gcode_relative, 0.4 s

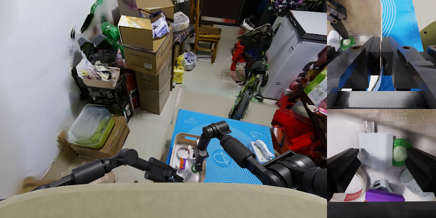R 473 -192 44, 0 0 -100, -100 -3 0, 60. L 355 -84 113, -11 -76 -64, -97 22 -10, 3. Base. Camera 121 0 969, 64 0 -77, 0 -100 0

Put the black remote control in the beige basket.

T1 G91 G1 X2.6 Y-0.4 Z24.2 A0.0 B-0.2 C0.0 S60.2
T2 G91 G1 X0.0 Y0.0 Z0.0 A0.0 B0.0 C0.0 S0.0
